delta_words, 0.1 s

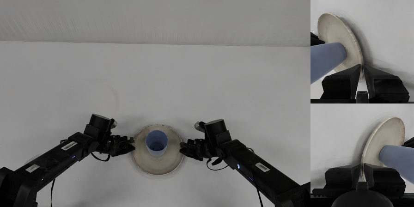R 94 861 267, -63 75 18, -76 -65 4, 7. L -96 858 277, 65 75 13, -76 65 2, 7. Camera 881, -1 88 48, 100 1 0

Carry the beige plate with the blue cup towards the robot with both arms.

R away 1 tipaway 0 open 22 L up 1 away 1 tipaway 0 open 21
